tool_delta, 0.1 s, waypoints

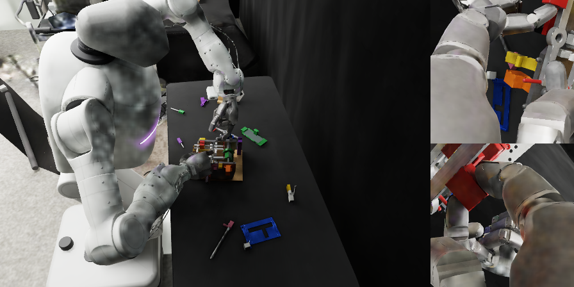R -55 925 811, 3 63 78, -100 2 3, 17, tips -43 -82 195, -41 -106 196, -24 -78 97, -5 -82 91, 16 -87 80. L -3 868 874, -67 37 -65, 43 90 6, 48, tips -50 67 199, -48 123 199, -25 77 99, -5 79 94, 14 83 85. Camera 1058, 0 73 69, 100 0 0

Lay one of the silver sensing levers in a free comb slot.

R500501505504497501483 L501500500500500500502t500500500i500499500
